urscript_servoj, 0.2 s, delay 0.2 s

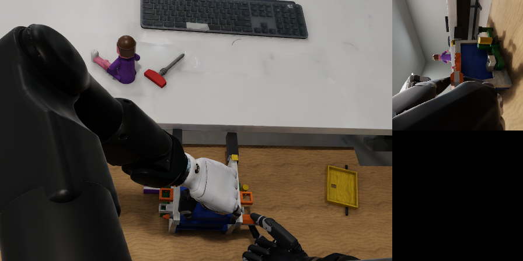R joints -5 -17 40 -16 111 -7 -57, 341 -26 -27, 88 48 1, 0 1 -100, 16, tips -22 94 166, -23 134 173, -27 102 120, -46 104 116, -64 103 111. L joints -85 29 -129 -3 25 -1 20, 329 57 -5, -4 -3 -100, 0 -100 3, 69, tips -7 76 167, -7 159 176, 7 99 121, 26 105 118, 44 109 116. Camera 8 192 713, 57 -13 -81, -2 -99 14
servoj([-0.0854, -0.3039, 0.6957, -0.2733, 1.9378, -0.1242, -0.9895]) # right
rq_move(211) # right
set_thumb([-0.022, 0.094, 0.166]) # right
set_index([-0.023, 0.134, 0.173]) # right
set_middle([-0.027, 0.102, 0.120]) # right
set_ring([-0.046, 0.104, 0.116]) # right
set_little([-0.064, 0.103, 0.111]) # right
servoj([-1.4910, 0.5032, -2.2511, -0.0601, 0.4297, -0.0175, 0.3423]) # left
rq_move(65) # left
set_thumb([-0.007, 0.076, 0.167]) # left
set_index([-0.007, 0.159, 0.176]) # left
set_middle([0.007, 0.099, 0.121]) # left
set_ring([0.026, 0.105, 0.118]) # left
set_little([0.044, 0.109, 0.116]) # left

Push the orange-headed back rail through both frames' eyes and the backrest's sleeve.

servoj([-0.0861, -0.3006, 0.6970, -0.2713, 1.9378, -0.1243, -0.9895]) # right
rq_move(255) # right
set_thumb([-0.022, 0.093, 0.166]) # right
servoj([-1.5514, 0.5340, -2.2427, -0.1234, 0.3999, -0.0244, 0.3228]) # left
rq_move(35) # left
set_thumb([-0.007, 0.074, 0.167]) # left
set_index([-0.007, 0.161, 0.176]) # left
set_middle([0.007, 0.099, 0.122]) # left
